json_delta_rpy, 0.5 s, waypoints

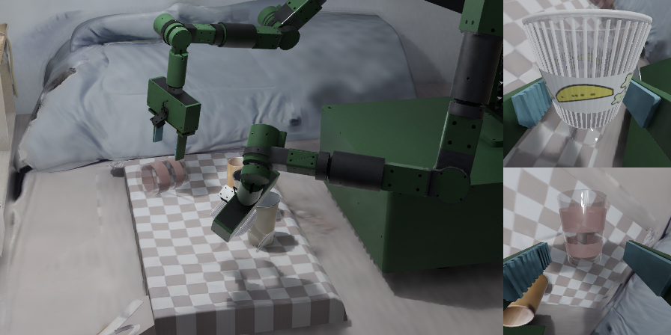R 646 -215 120, 12 -15 -98, 47 -86 19, 86. L 543 170 111, -3 -73 -68, -71 -47 53, 68. Base. Camera 813 1657 912, -18 -89 -41, -98 20 0

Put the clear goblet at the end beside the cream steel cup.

{"right": {"position": {"x": -0.2, "y": 0.0, "z": -0.2}, "rotation": {"roll": 0.1, "pitch": 0.0, "yaw": -0.1}}, "left": {"position": {"x": -39.3, "y": 18.6, "z": 7.6}, "rotation": {"roll": -17.6, "pitch": -25.5, "yaw": -9.1}, "grip": 0.32}}
